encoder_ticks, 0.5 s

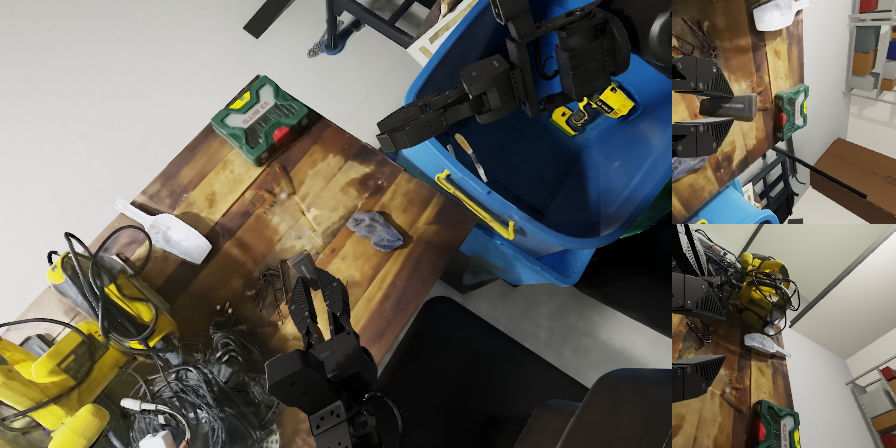R joints 35 -53 -49 -130 -110 56 0, 395 -257 257, 59 67 -44, 37 -72 -59, 39. L joints -4 27 -24 -146 79 58 54, 364 -30 188, 67 -51 -54, -45 -85 26, 23. Camera 282 27 764, 18 -25 -95, -82 -58 0
2444,1440,1494,572,792,2681,2049,39,2006,2358,1773,382,2949,2705,2661,23

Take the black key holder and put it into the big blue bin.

2232,1402,1839,622,845,2553,2179,44,1859,2418,1762,447,2839,2699,2374,0
